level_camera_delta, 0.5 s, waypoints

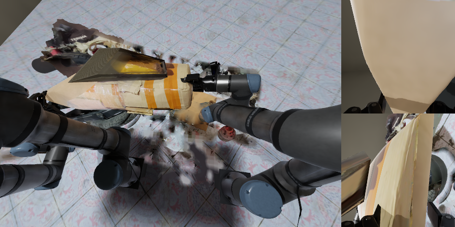R 25 517 378, -91 31 27, 34 94 9, 68. L -688 517 334, -28 23 93, 6 97 -22, 56. Camera 1017, -7 92 38, 100 7 0

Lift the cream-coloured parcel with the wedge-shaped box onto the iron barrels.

R687507400500528501459 L697503572499528500461
